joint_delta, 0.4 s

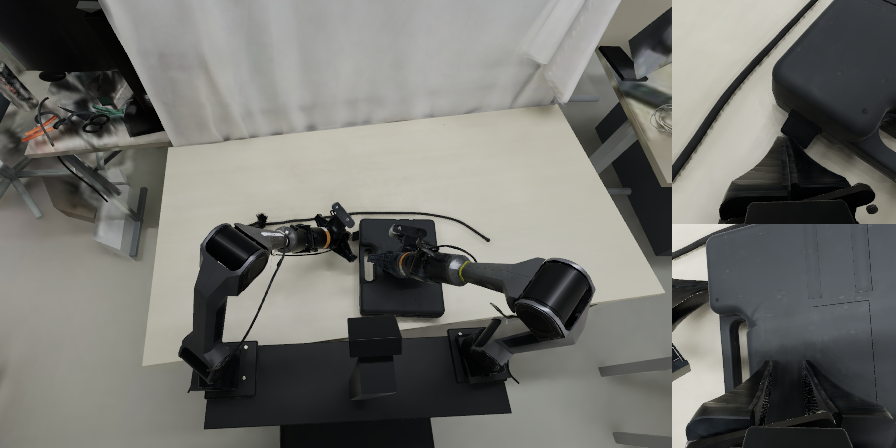R joints 40 89 -31 -27 17 81, 225 -126 75, 37 16 -92, -16 -96 -23, 25. L joints -37 121 -55 51 -14 -37, 332 -16 25, 36 -52 -77, -82 -57 0, 0. Camera -102 25 956, 45 -1 -89, -5 -100 -1

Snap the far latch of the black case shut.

R504517521491504509501 L492523501456474546500
